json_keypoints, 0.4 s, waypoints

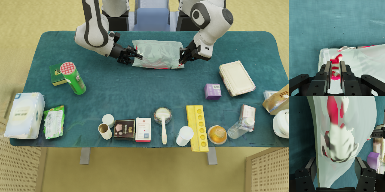R 434 -102 48, 7 86 -51, 5 50 86, 51. L 441 140 51, 1 -40 -91, 0 -91 40, 12. Camera 1098 -63 943, -45 0 -89, 0 100 0
{"right": {"points": [425.4, -204.7, 109.3, 432.4, -119.6, 17.7, 436.0, -83.6, 79.3]}, "left": {"points": [440.3, 188.8, 161.1, 441.1, 125.8, 57.8, 440.9, 154.7, 45.0]}}

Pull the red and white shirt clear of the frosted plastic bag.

{"right": {"points": [424.9, -203.2, 113.5, 432.4, -106.8, 41.2, 433.6, -93.1, 64.6]}, "left": {"points": [440.3, 188.8, 161.1, 441.0, 131.1, 55.4, 440.9, 149.4, 47.3]}}
